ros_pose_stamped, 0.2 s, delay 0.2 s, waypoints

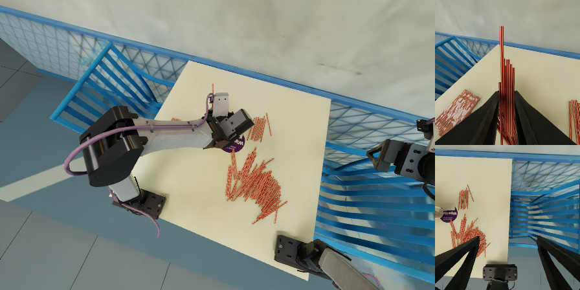R 275 -356 317, 46 -1 -89, 0 -100 1, 90. L 391 127 152, 79 42 -44, 42 -90 -10, 22. Camera 40 12 699, 36 11 -93, 29 -96 0
right_pose: {position: {x: 0.2749, y: -0.3563, z: 0.3174}, orientation: {x: 0.971, y: 0.001, z: 0.238, w: 0.004}}
right_gripper: {position: 0.0896}
left_pose: {position: {x: 0.3914, y: 0.1273, z: 0.1521}, orientation: {x: -0.834, y: -0.159, z: -0.505, w: 0.156}}
left_gripper: {position: 0.0219}

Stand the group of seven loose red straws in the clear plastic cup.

right_pose: {position: {x: 0.2748, y: -0.3562, z: 0.3174}, orientation: {x: 0.971, y: 0.001, z: 0.238, w: 0.003}}
left_pose: {position: {x: 0.3757, y: 0.1157, z: 0.1629}, orientation: {x: -0.746, y: -0.181, z: -0.621, w: 0.158}}
left_gripper: {position: 0.0188}
